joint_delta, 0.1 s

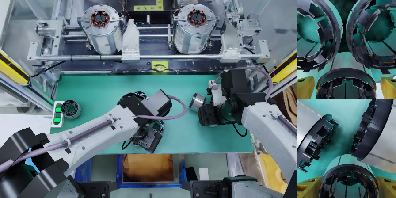R joints 2 81 40 -39 -1 -5, 245 -217 36, 18 3 -98, 13 -99 -1, 60. L joints -48 95 54 -51 1 -18, 176 35 36, -2 1 -100, -50 -86 0, 76. Camera 52 6 722, 35 0 -94, -1 -100 0

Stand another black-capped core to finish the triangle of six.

R504490511492505497458 L505497510493502510499
